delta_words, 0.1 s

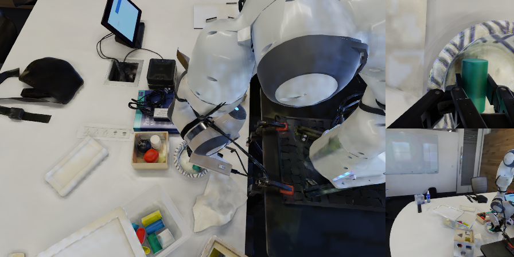R 21 894 315, -27 96 -11, -93 -24 26, 31. Camera 914, 0 89 46, 100 0 0

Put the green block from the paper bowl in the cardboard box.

R right 10 up 34 away 4 tipaway 0 close 31
